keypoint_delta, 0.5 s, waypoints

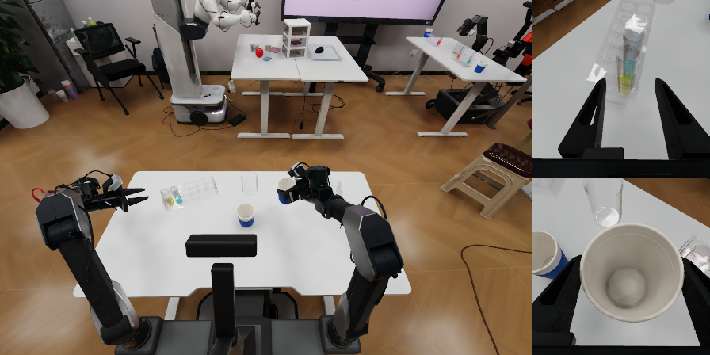R 95 651 545, -52 51 68, 80 1 60, 76. L -472 705 540, 76 35 54, 58 0 -82, 41. Camera 856, 1 74 67, 100 -2 0

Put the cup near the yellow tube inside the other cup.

R486500499501502495489502496 L500500500503500496498500503
